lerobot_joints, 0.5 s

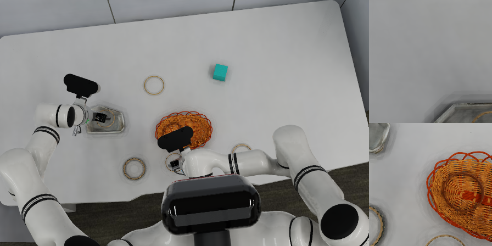R joints 56 124 -154 -76 27 73 78, 267 24 55, 29 9 -95, 29 -96 0, 2. L joints -48 -89 144 43 -85 -39 13, 441 276 48, 28 -12 -95, -41 -91 0, 2. Camera 17 49 1366, 27 -3 -96, -12 -99 0
{"right_j1.pos": 56.1, "right_j2.pos": 124.0, "right_j3.pos": -153.8, "right_j4.pos": -75.8, "right_j5.pos": 27.3, "right_j6.pos": 72.6, "right_j7.pos": 78.1, "right_grip.pos": 4, "left_j1.pos": -48.3, "left_j2.pos": -88.8, "left_j3.pos": 144.1, "left_j4.pos": 43.2, "left_j5.pos": -85.1, "left_j6.pos": -38.6, "left_j7.pos": 12.8, "left_grip.pos": 4}

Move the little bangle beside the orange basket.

{"right_j1.pos": 58.0, "right_j2.pos": 125.2, "right_j3.pos": -157.5, "right_j4.pos": -70.8, "right_j5.pos": 28.6, "right_j6.pos": 67.7, "right_j7.pos": 80.0, "right_grip.pos": 0, "left_j1.pos": -47.9, "left_j2.pos": -91.5, "left_j3.pos": 142.1, "left_j4.pos": 37.1, "left_j5.pos": -87.9, "left_j6.pos": -38.0, "left_j7.pos": 18.7, "left_grip.pos": 0}
